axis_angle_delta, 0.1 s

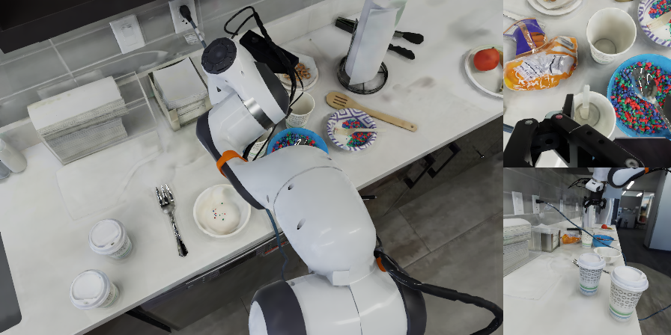R 767 42 235, 36 -30 -88, -64 -77 0, 88. Camera 169 91 1052, 45 0 -89, -1 -100 0

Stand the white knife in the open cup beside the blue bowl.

done
